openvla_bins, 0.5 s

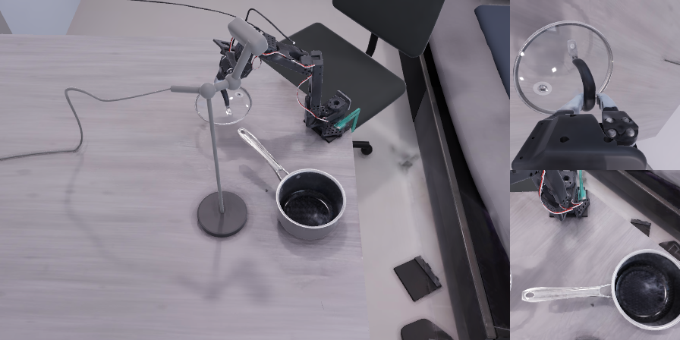R -85 -204 1080, -51 51 69, -80 1 -60, 13. Camera 930, 0 -58 -81

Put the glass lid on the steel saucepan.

146 141 96 127 106 113 0
